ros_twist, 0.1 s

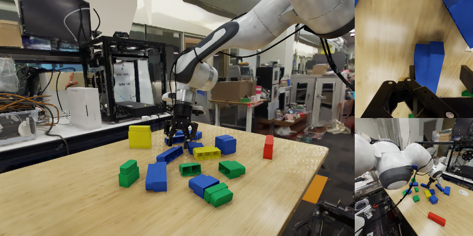R 707 62 42, -16 31 -94, -92 -38 3, 66. Camera 106 499 316, 79 -58 -21, -59 -81 -1

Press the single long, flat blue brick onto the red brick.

twist: {linear: {x: -0.017, y: 0.008, z: -0.022}, angular: {x: 0.01, y: -0.04, z: -0.01}}
gripper: {position: 0.066}
